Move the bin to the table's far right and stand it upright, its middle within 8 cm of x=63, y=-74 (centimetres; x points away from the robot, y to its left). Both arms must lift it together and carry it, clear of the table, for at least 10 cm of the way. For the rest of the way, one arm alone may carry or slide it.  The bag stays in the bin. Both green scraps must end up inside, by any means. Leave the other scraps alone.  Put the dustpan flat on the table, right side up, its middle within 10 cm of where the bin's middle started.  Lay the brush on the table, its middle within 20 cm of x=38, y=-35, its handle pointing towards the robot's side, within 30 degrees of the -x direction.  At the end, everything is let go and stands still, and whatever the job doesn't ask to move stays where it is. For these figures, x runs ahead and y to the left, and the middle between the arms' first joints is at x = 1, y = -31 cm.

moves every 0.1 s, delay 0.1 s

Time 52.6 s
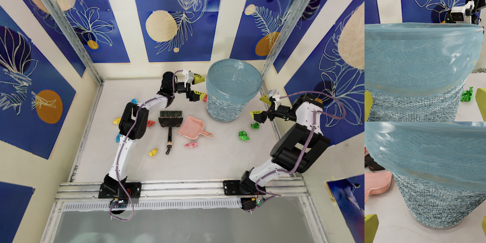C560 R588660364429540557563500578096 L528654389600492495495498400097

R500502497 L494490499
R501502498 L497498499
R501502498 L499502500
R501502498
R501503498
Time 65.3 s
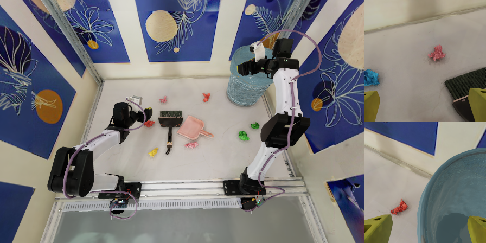C560 R574634408456554572585499552069 L444677375528542586595500469084

R482482466503493499500
R481492462500492497500
R478498453497491496500
R480495457498492497500
R478499456498492496500
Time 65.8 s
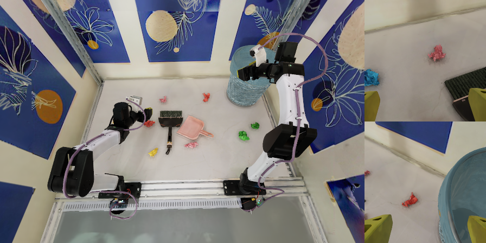C560 R571632396454555570583498556069 L444677375528542586595500469084

R475508456496491496500
R474516452494491495500
R479511461496492496500
R481514463496493495500
R483518463496493494500
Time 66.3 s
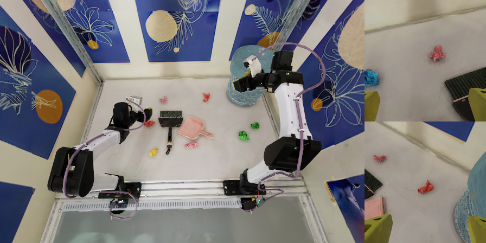C560 R564636383450560563578498563069 L444677375528542586595500469084

R480526460495493494500
R484519466496494495500
R485519468497494494500
R485520469497494494500
R482527465496494493500
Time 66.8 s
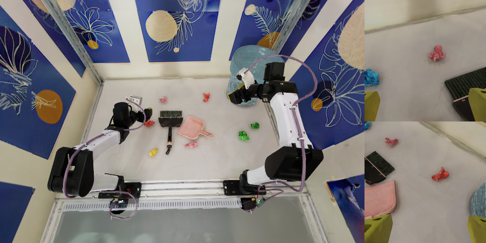C560 R559646372449566555573500568069 L444677375528542586595500469084

R486520472498495494500
R487519473499495494500
R488520473499495494500
R485524469499494493500
R488517476500494494500
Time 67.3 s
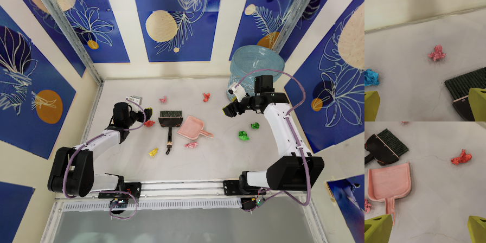C560 R553658361449574545568502573069 L444677375528542586595500469084

R488517478501494494500
R488520477500495494500
R485527471499494494500
R489519477500495495500
R490519480500496495500
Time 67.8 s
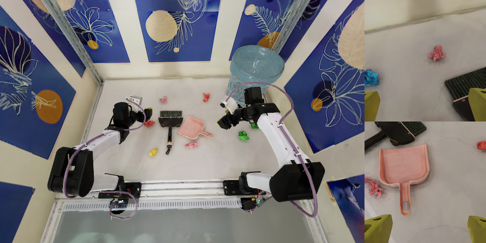C560 R547669350451579536562503578069 L444677375528542586595500469084

R489521481500496495500
R486527477499495495500
R489522481499496495500
R491518492500498496486
R493516499501498497486
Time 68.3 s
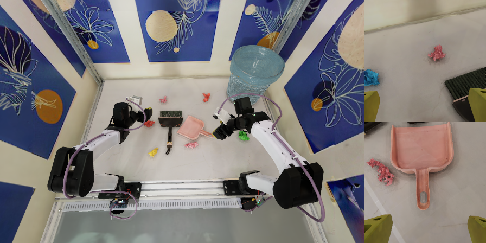C560 R542680342453584528557504582066 L444677375528542586595500469084

R494518501500498497492
R494519501499498497500
R494517500499499497500
R495514499499499497500
R496512499
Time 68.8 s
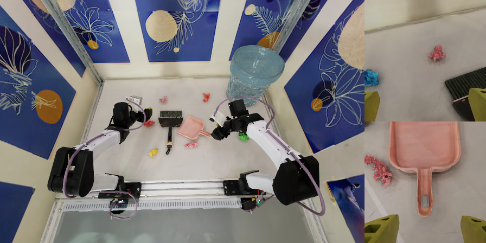C560 R540685343454585526554503584056 L444677375528542586595500469084

R497513499499499498500
R497513498
R497513498498499498500
R497510497
R498507497
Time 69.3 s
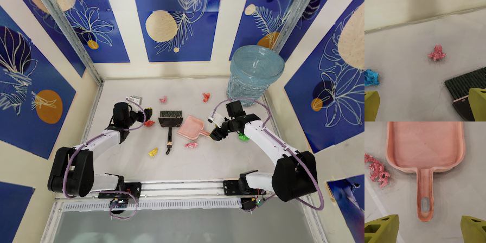C560 R539689343455586525554503584056 L444677375528542586595500469084

R499505497
R499504496
R499504496
R499505496
R499505496
R499505496
R500505495
R500505495
R500504496
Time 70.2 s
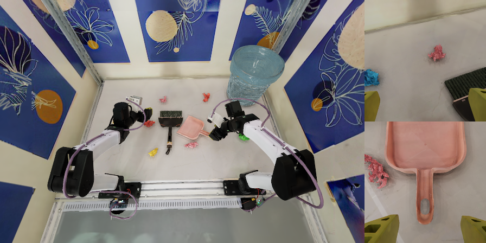C560 R539690344455586525553503585056 L444677375528542586595500469084

R500503497
R500503497
R500503497
R500503497
R500502497
R500501498
hold
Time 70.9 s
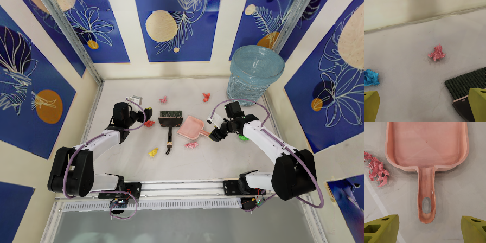C560 R539691343456586524553503585056 L444677375528542586595500469084

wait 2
R495514501
R490528503
R489531505
R489530510
R488526516504502501500
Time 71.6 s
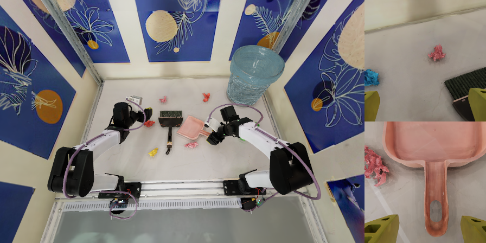C560 R537699341457588520552506585056 L444677375528542586595500469084

R489522516505501501500
R491518514504501501500
R494506512505501502460
R496500510505501502460
R498498507503501501463
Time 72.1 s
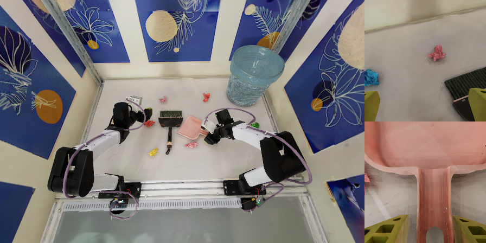C560 R534708344457588522553505585030 L444677375528542586595500469084

R498498505502500501476
R498498504502500501476
R498498504502500501476
R500475503502504501490
R501452501501509500490
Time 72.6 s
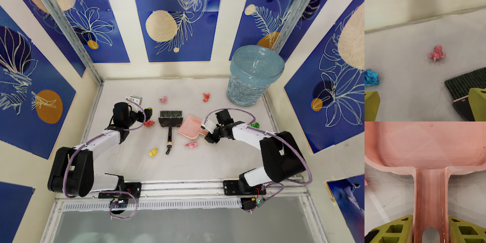C560 R533708344457587523554504584024 L444677375528542586595500469084

R500431504502513500490
R499417510503516501490
R497437520500517500490
R496463525497517499490
R494482530495516498490
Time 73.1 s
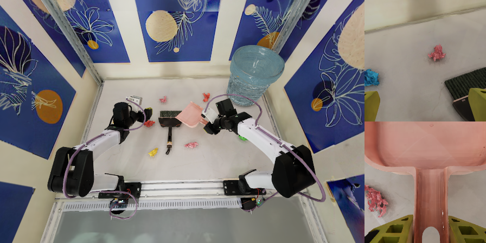C560 R531685350459584534565501576024 L444677375528542586595500469083

R492493535495514498490
R490494540497513498490
R488492544500512499490
R492491532501509499490
R491492532501509500490
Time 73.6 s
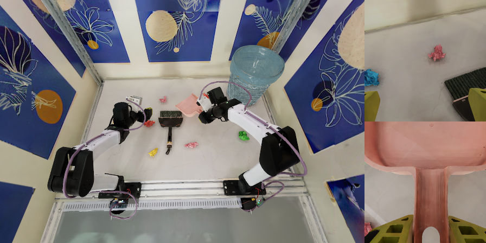C560 R526685364466587535576504565024 L444677375528542586595500469083

R489493536502509500490
R485494545502510500490
R490494535502508500490
R490494535502509500490
R489494537502509500490
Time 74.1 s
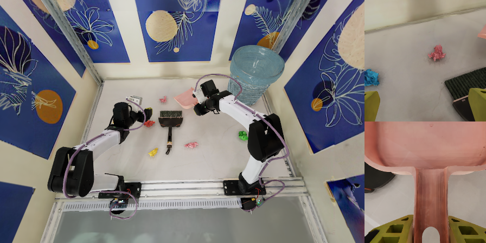C560 R521686376470588537582504557024 L444677375528542586595500469083

R485496545502510499490
R490497533501508499490
R491499531501509499490
R491500533500510499490
R487500542501511499490
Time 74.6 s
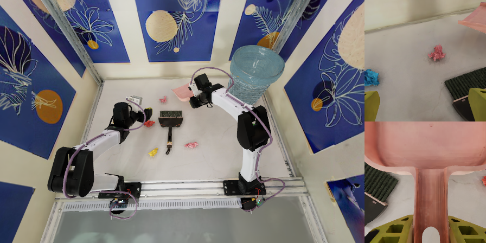C560 R516687389474587541587503549024 L444677375528542586595500469083

R492501531501508498490
R494506528500508498490
R493508529499508498490
R488510539500510498490
R493509527500508498490
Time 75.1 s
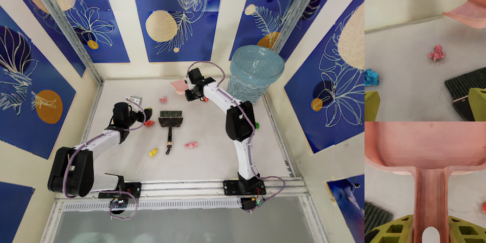C560 R510689404477586545591503540024 L444677375528542586595500469083

R497520517499506497490
R500528511498504497490
R498532516500503498490
R498535514
R499531513503502500490
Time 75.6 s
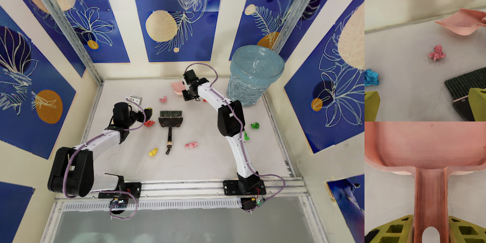C560 R507701409482589542593502536024 L444677375528542586595500469083

R499522513505502501490
R499519511505501500490
R500513511504501500532
R500509509503501500532
R501508507502501499526
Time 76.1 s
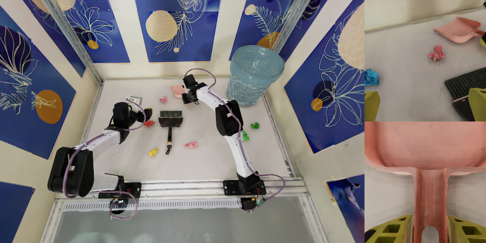C560 R507708410481588544594503535041 L444677375528542586595500469083

R502508506
R502508505
R502508505
R506486499
R509464493
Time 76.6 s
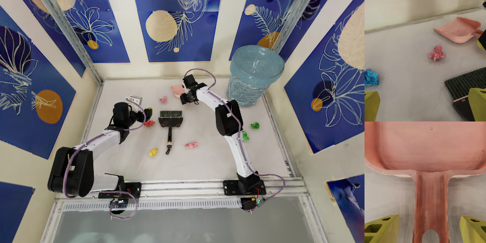C560 R507708411481588544594503535054 L444677375528542586595500469083

R520447487501502499500
R530430483501503499500
R527436488503503500500
R534451494503505499500
R546475495500506498500
